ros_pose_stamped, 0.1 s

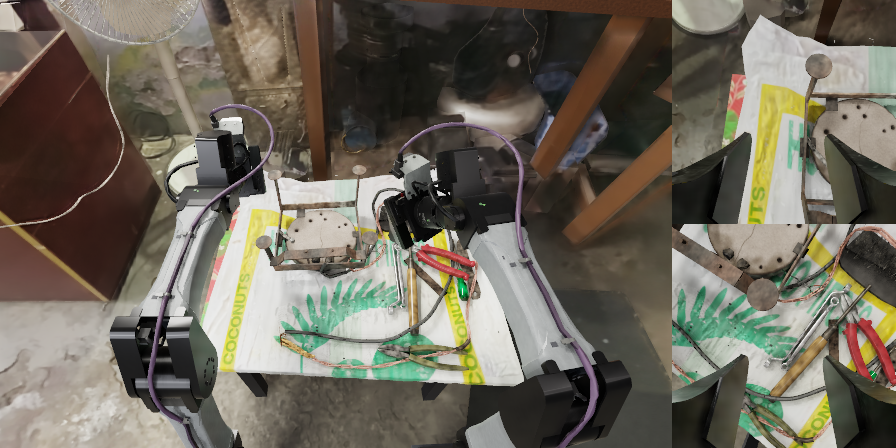R 395 -129 271, 60 42 -68, 55 -83 -2, 61. L 540 215 285, 89 1 -46, 3 -100 2, 60. Camera -50 15 854, 62 -1 -78, -3 -100 -2
right_pose: {position: {x: 0.3948, y: -0.1293, z: 0.2710}, orientation: {x: -0.879, y: -0.261, z: -0.378, w: 0.125}}
right_gripper: {position: 0.0608}
left_pose: {position: {x: 0.5402, y: 0.2148, z: 0.2852}, orientation: {x: 0.854, y: 0.015, z: 0.521, w: 0.000}}
left_gripper: {position: 0.0597}

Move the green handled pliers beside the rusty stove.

right_pose: {position: {x: 0.3153, y: -0.1578, z: 0.2380}, orientation: {x: -0.857, y: -0.400, z: -0.297, w: 0.137}}
right_gripper: {position: 0.0599}
left_pose: {position: {x: 0.5272, y: 0.2192, z: 0.2854}, orientation: {x: 0.859, y: 0.010, z: 0.512, w: -0.002}}
left_gripper: {position: 0.0599}
